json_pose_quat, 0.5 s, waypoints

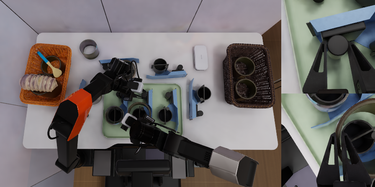R 167 38 121, 31 50 -81, 86 -51 1, 5. L 300 -2 52, -20 -76 -61, -97 25 0, 26. Camera 145 4 847, 20 1 -98, 1 -100 -1
{"right": {"position": [0.167, 0.038, 0.121], "rotation": [0.150, -0.826, -0.469, -0.272], "gripper": 0.005}, "left": {"position": [0.300, -0.002, 0.052], "rotation": [0.347, 0.548, -0.712, 0.269], "gripper": 0.026}}

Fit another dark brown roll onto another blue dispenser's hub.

{"right": {"position": [0.163, 0.041, 0.094], "rotation": [0.151, -0.826, -0.470, -0.270], "gripper": 0.000}, "left": {"gripper": 0.000}}
